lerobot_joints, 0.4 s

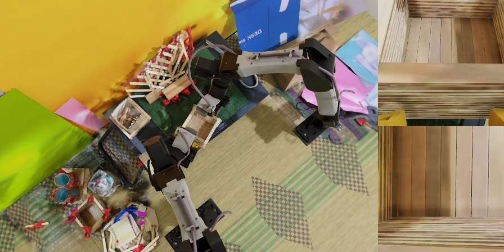R joints 37 122 90 -51 -35 -71, 280 22 240, -27 52 -81, 93 37 -7, 6. L joints -12 71 32 -20 39 45, 243 155 271, 27 -69 -67, -93 -38 1, 48. Camera 85 269 1184, 21 -16 -96, -62 -79 0
{"right_j1.pos": 36.9, "right_j2.pos": 121.7, "right_j3.pos": 89.5, "right_j4.pos": -51.2, "right_j5.pos": -35.2, "right_j6.pos": -71.0, "right_grip.pos": 6, "left_j1.pos": -12.0, "left_j2.pos": 70.8, "left_j3.pos": 32.4, "left_j4.pos": -20.3, "left_j5.pos": 38.9, "left_j6.pos": 44.8, "left_grip.pos": 51}

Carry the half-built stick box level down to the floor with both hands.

{"right_j1.pos": 40.5, "right_j2.pos": 103.3, "right_j3.pos": 66.9, "right_j4.pos": -38.1, "right_j5.pos": -41.0, "right_j6.pos": -58.3, "right_grip.pos": 7, "left_j1.pos": -20.1, "left_j2.pos": 66.6, "left_j3.pos": 30.2, "left_j4.pos": -25.2, "left_j5.pos": 39.8, "left_j6.pos": 44.5, "left_grip.pos": 50}
